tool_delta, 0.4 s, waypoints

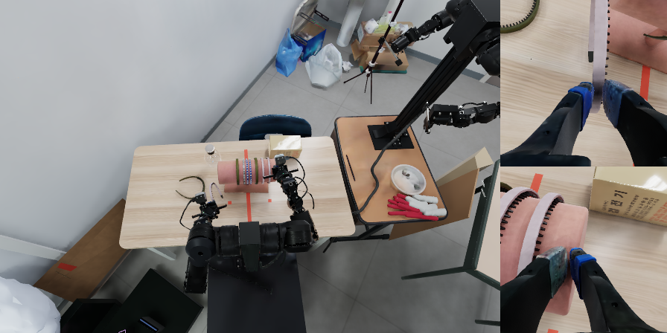R 119 1108 580, -19 61 77, 97 0 24, 2. L -181 1148 410, 6 68 73, 93 -31 21, 8. Camera 1316, -1 89 46, 100 1 0

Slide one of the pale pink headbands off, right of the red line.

R493499501501497500501 L448519482483493481492
